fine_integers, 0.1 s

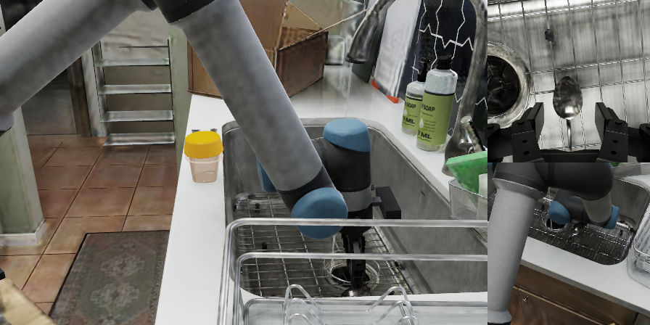R 591 -323 90, 9 -11 -99, -79 -62 0, 47. Camera -108 -659 648, 68 61 -40, 66 -75 0
59074,-32327,9000,27680,-13463,1933,4672

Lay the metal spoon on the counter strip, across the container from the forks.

59282,-32409,7384,27790,-13261,1942,4709
